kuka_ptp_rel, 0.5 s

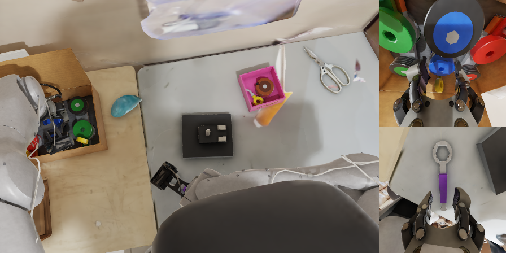R joints -39 -71 -3 -99 -43 41 74, 237 12 42, 8 8 -99, 71 -70 0, 50. L joints 1 -72 74 -34 103 -3 42, 518 388 52, 7 3 -100, -26 97 1, 61. Camera 183 36 1088, 23 -4 -97, -16 -99 0

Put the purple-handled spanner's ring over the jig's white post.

R: GRIP(51.1)
L: PTP_REL {A1 3.63, A2 -0.93, A3 -0.47, A4 4.90, A5 -0.42, A6 0.69, A7 1.18}
L: GRIP(20.4)
